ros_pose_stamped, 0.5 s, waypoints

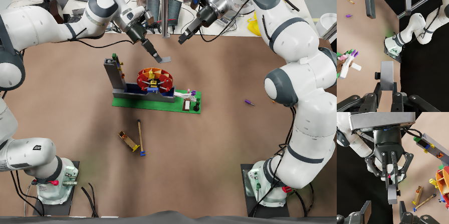R 475 -68 456, -57 73 -37, 53 -1 -84, 48. L 412 29 403, -58 -65 -48, -62 -2 78, 22. Camera -186 -5 1092, 45 -1 -90, 1 -100 2
right_pose: {position: {x: 0.4747, y: -0.0679, z: 0.4561}, orientation: {x: -0.707, y: -0.431, z: 0.067, w: 0.557}}
right_gripper: {position: 0.0480}
left_pose: {position: {x: 0.4118, y: 0.0289, z: 0.4027}, orientation: {x: 0.712, y: -0.484, z: -0.067, w: 0.504}}
left_gripper: {position: 0.0219}

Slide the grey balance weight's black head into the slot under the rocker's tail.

right_pose: {position: {x: 0.4773, y: -0.0664, z: 0.4580}, orientation: {x: -0.707, y: -0.433, z: 0.067, w: 0.556}}
right_gripper: {position: 0.0476}
left_pose: {position: {x: 0.4314, y: 0.0385, z: 0.4300}, orientation: {x: 0.700, y: -0.456, z: -0.088, w: 0.543}}
left_gripper: {position: 0.0000}
